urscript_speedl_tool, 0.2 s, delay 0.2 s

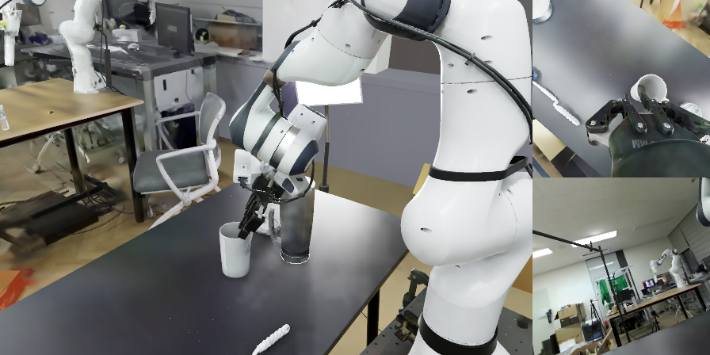R -57 598 954, -47 89 1, -2 -3 100, 34. Camera 757, 0 43 90, 100 0 0

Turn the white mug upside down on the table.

speedl(in_tool([0.002, 0.001, 0.036, 0.00, 0.00, 0.00]), a=5)
rq_move(157)
